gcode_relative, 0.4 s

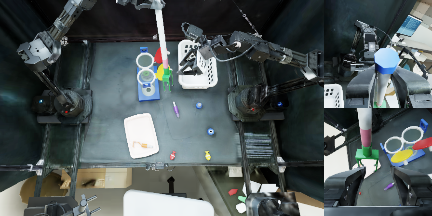R 38 -84 361, -5 75 -66, 89 -27 -37, 45. L 138 -10 563, -42 -91 -3, -81 36 46, 12. Camera -320 -10 1021, 29 0 -96, -1 -100 0

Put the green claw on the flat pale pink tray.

T1 G91 G1 X-7.4 Y8.8 Z10.6 A2.3 B2.1 C-3.6 S44.4
T2 G91 G1 X-0.8 Y0.5 Z1.0 A0.0 B0.0 C0.0 S0.0
